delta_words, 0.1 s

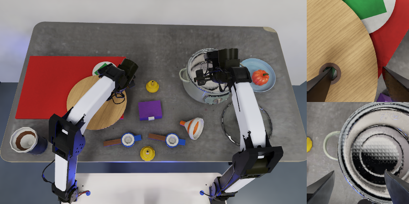R 244 780 445, -13 86 49, 97 2 23, 66. L -132 877 423, -18 94 30, 83 -1 55, 67. Camera 993, 3 92 38, 100 -3 0

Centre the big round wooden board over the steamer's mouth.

R left 33 up 6 near 8 tipaway 2 ccw 3 close 1 L left 2 down 2 near 2 tipnear 1 close 1
